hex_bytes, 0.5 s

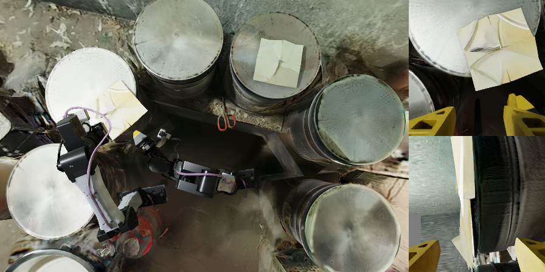R -251 1211 91, -64 15 75, 11 99 -11, 64. L -359 993 87, -17 90 40, 91 -2 41, 39. Camera 2111, 2 100 7, 100 -2 0

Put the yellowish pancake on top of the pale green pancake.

80B7BC9CA8018078014EF80080080080080080093F
